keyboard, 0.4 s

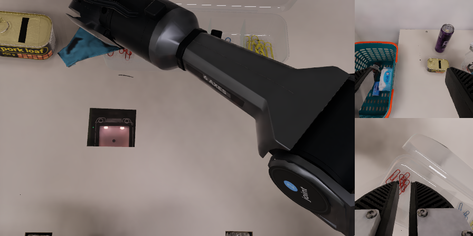R -37 635 360, 0 92 39, 80 -24 55, 14. L -303 360 203, -1 60 80, 100 -2 3, 94. Camera 699, 7 94 34, 100 -7 0

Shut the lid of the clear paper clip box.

R> d3 r30 s3 x1
